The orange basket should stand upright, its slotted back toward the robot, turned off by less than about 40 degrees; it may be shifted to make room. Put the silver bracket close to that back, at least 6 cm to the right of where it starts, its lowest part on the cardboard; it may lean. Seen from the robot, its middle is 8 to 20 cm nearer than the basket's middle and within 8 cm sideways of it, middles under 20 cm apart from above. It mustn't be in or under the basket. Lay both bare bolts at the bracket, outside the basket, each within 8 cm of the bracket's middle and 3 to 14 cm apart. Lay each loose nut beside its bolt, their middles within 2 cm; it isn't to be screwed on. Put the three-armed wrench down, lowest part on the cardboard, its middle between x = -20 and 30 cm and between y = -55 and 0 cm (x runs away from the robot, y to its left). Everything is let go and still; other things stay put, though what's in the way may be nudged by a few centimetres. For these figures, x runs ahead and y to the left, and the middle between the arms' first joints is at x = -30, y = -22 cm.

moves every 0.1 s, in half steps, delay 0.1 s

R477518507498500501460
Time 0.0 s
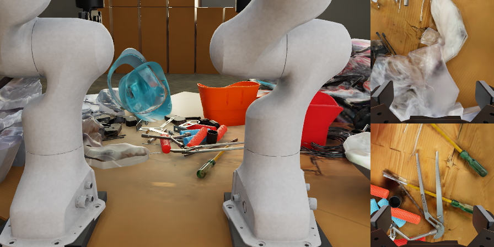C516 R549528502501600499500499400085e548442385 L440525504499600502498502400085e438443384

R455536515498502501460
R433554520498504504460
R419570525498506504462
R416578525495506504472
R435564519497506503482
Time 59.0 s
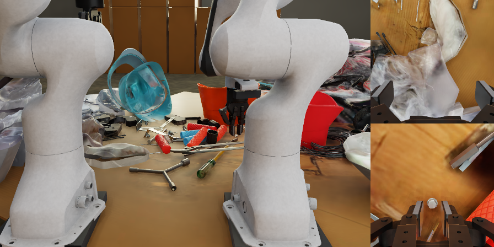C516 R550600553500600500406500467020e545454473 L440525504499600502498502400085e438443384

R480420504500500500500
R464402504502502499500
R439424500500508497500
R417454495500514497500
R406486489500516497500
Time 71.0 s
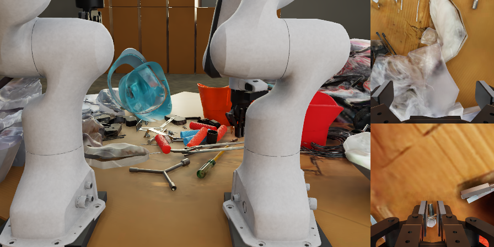C516 R553600548500600500421500438010e547453471 L440525504499600502498502400085e438443384

R499498498500502500509
R499498498500502500509
hold
R499468498
R499440498
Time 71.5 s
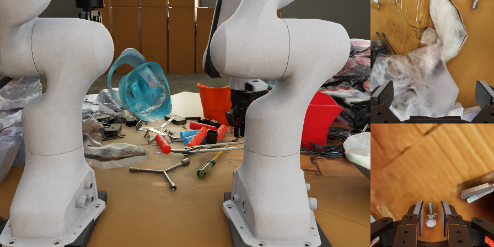C516 R553600548500600500421500438019e547453471 L440525504499600502498502400085e438443384

R483414499499496498500
R469396495495492497500
R441414493492480491500
R420442493490470485500
R431470488491474487500
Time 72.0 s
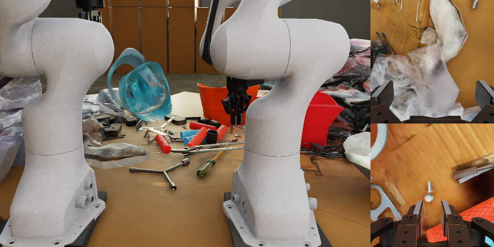C516 R548589551503600500426502433019e546448465 L440525504499600502498502400085e438443384

R428490490488470484500
R430496492487466482500
R449496496488474484500
R439498502488472484500
R432500503487468482500
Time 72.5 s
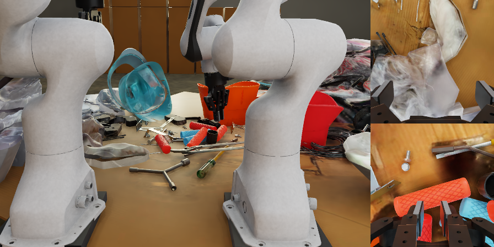C516 R534586550512599498442505419019e540447463 L440525504499600502498502400085e438443384

R444502503490474485500
R434502504488470484500
R430502505489468481500
R444502503490474482500
R434502506490470482500
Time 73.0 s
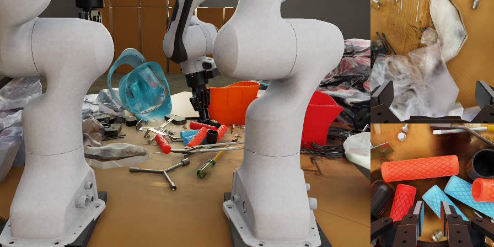C516 R522586550520598497459506409019e535449465 L440525504499600502498502400085e438443384

R429502506489466481500
R444500506490472482500
R436500505489468481500
R430500507487464479500
R446500507488470484500
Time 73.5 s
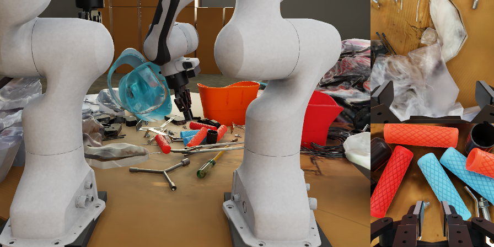C516 R507586551531595499479506402019e528453467 L440525504499600502498502400085e438443384

R438506508487468482500
R443512507487466482500
R450514509489468481500
R461524507491478487500
R475530505492488491500
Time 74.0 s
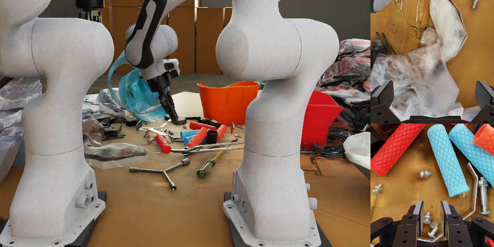C516 R495588552539592502499503400019e521458470 L440525504499600502498502400085e438443384

R487532503493494492500
R494528505495496494500
R495522504495496494500
R494516502496496495500
R496514501496496495500
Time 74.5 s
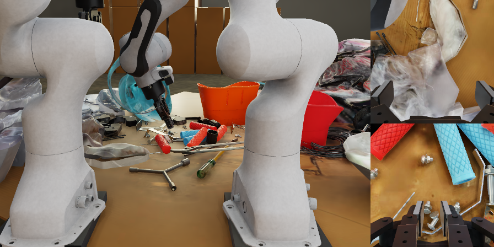C516 R492594553541591502501501400019e518462473 L440525504499600502498502400085e438443384

R496512501496496495500
R497512500
R496514501
R497510500
R497506500
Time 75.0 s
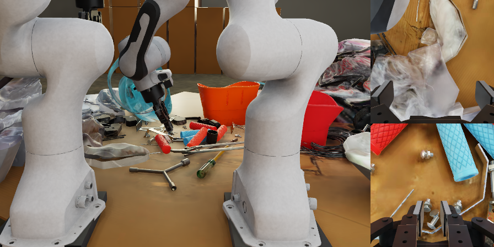C516 R492596553541591501502500400019e517464474 L440525504499600502498502400085e438443384

hold
hold
hold
hold
hold
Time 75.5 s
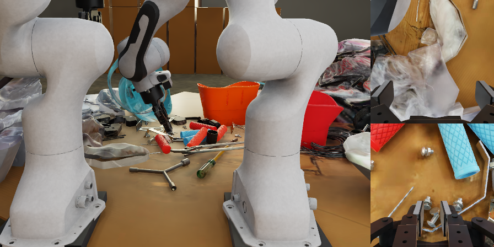C516 R491597553541591501502500400019e516465474 L440525504499600502498502400085e438443384

R506498500
R506498500
R506498500
hold
hold
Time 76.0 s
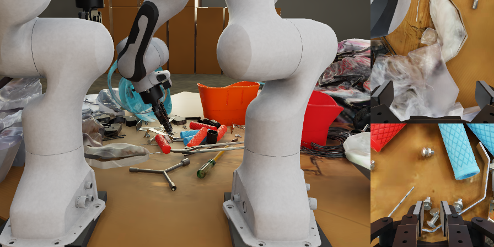C516 R491597553542591501503499400019e516465474 L440525504499600502498502400085e438443384

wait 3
R492500499
R484500500
R475504498
R467510499
R463516497
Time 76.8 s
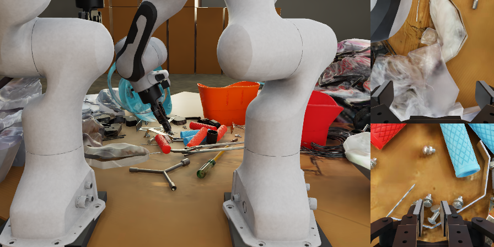C516 R489597553543590501504500400019e515466474 L440525504499600502498502400085e438443384

R461518497
R468516496
R478512495500506503500
R486494496500508503500
R490476495500508503500
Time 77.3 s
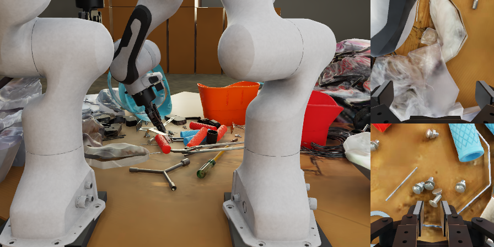C516 R485599553544590502507499400019e512468475 L440525504499600502498502400085e438443384

R493476495502514517500
R496482493502520530500
R501486492503522540500
R509490489502522546500
R513490484502522548500
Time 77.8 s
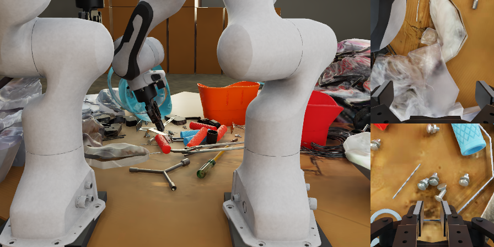C516 R484597555534594500499501400019e515467475 L440525504499600502498502400085e438443384

R510490481502520548500
R507488478503520550500
R503486476503520550500
R500484476503514537500
R502482477504508523500
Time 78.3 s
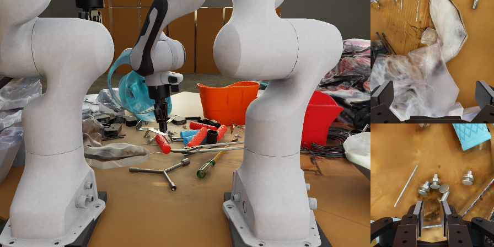C516 R486598556510599499487500401019e525463477 L440525504499600502498502400085e438443384

R496482477503504513500
R492484478502502509500
R490484479502502509500
R493484482502502509500
R498486486501502507500
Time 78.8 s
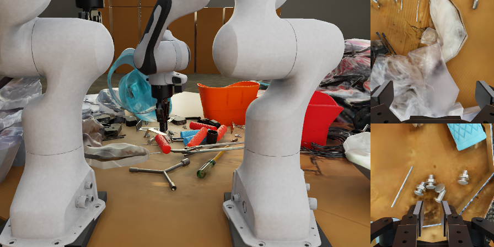C516 R486598555503600499485500401019e528461476 L440525504499600502498502400085e438443384

R504490489
R506496495
hold
hold
R496504501
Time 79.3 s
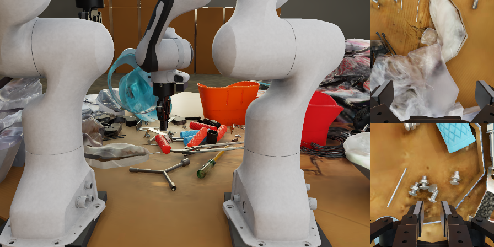C516 R486596553500600500484500401019e530458474 L440525504499600502498502400085e438443384

R494504502
R495504504
R498504504
R498504504
R498504504
R498504504
R498504504
R500510503502500499495
R501516502502500499495
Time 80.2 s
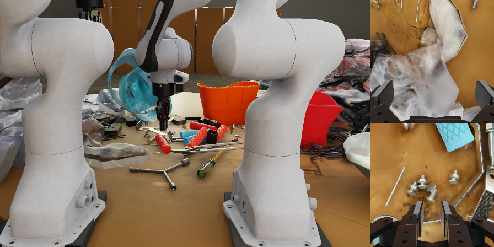C516 R486596553500600499484499401019e530458474 L440525504499600502498502400085e438443384

R501516502
R504520502
R504520502
R503520503
R504522505
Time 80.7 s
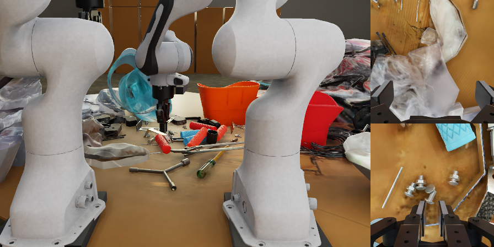C516 R486598552499600499484499401014e529459475 L440525504499600502498502400085e438443384

R504516505
R503516503
R504512505
R504506505
R504506505
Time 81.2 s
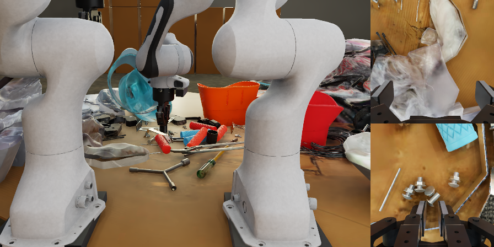C516 R486600552499600499484499401014e529460476 L440525504499600502498502400085e438443384

R504506505
R504506505
R502504506
R501502504
R500498506
R500498503
